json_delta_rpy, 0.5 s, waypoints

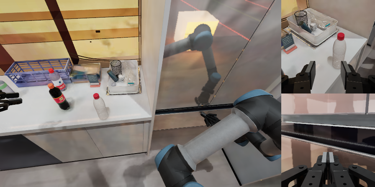R 492 -587 224, 77 63 2, 63 -77 1, 1. L 385 389 683, 53 -67 -52, -79 -62 0, 35. Camera -8 -58 1094, 66 -8 -75, -12 -99 0

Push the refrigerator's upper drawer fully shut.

{"right": {"position": {"x": 14.1, "y": 0.5, "z": -1.7}, "rotation": {"roll": 0.4, "pitch": -0.5, "yaw": 0.8}, "grip": 0.00}, "left": {"position": {"x": -0.1, "y": 0.2, "z": 0.0}}}
